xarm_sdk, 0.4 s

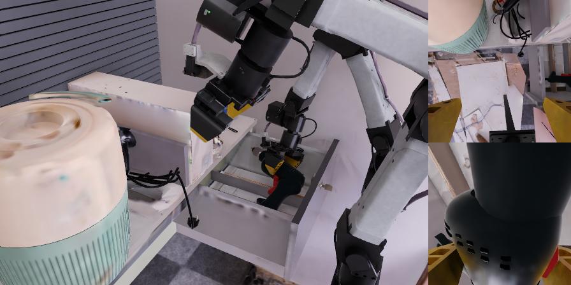R 297 -217 -82, 9 39 -92, -34 -85 -39, 75. L 272 249 314, 46 -1 -89, -3 -100 0, 94. Camera 16 721 591, 42 -75 -51, -87 -49 0
right.set_servo_cartesian([296.7, -217.2, -82.3, -156.7, 3.1, -20.4])
right.set_gripper_position(675)
left.set_servo_cartesian([272.1, 248.8, 314.2, -179.7, -27.4, -1.8])
left.set_gripper_position(850)

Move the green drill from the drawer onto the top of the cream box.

right.set_servo_cartesian([301.4, -211.9, -77.1, -154.3, 2.9, -20.3])
right.set_gripper_position(302)
left.set_servo_cartesian([272.1, 248.8, 314.3, -179.7, -27.4, -1.8])
